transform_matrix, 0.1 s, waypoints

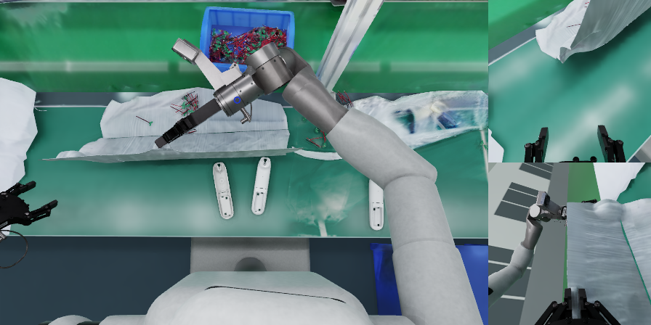R 328 184 226, -53 83 -16, 32 2 -95, 9. L 234 490 103, 57 -44 -70, -61 -79 0, 64. Camera 152 13 854, 21 1 -98, 1 -100 -1
right matrix: 0.782 0.320 -0.534 0.328 0.557 0.023 0.830 0.184 0.278 -0.947 -0.160 0.226; gripper: 0.009
left matrix: 0.553 -0.607 0.570 0.234 -0.422 -0.794 -0.437 0.490 0.719 0.001 -0.695 0.103; gripper: 0.064

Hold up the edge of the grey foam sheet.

right matrix: 0.788 0.285 -0.545 0.338 0.565 0.017 0.825 0.185 0.244 -0.958 -0.147 0.229; gripper: 0.000
left matrix: 0.549 -0.605 0.576 0.234 -0.417 -0.796 -0.438 0.491 0.724 0.000 -0.690 0.104
